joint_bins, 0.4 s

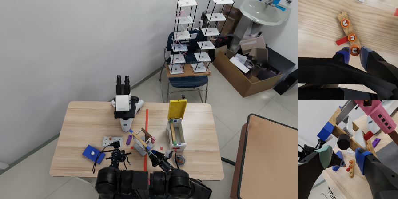R joints -7 43 -52 88 59 26 39, 216 -32 171, 67 74 -1, 53 -48 -70, 35. L joints 9 -11 5 104 -9 24 71, 213 179 63, 27 7 -96, 25 -97 0, 15. Camera -104 -26 1325, 52 1 -85, 3 -100 1

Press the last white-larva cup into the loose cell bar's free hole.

128 128 128 128 128 128 128 91 135 133 132 125 130 130 117 23
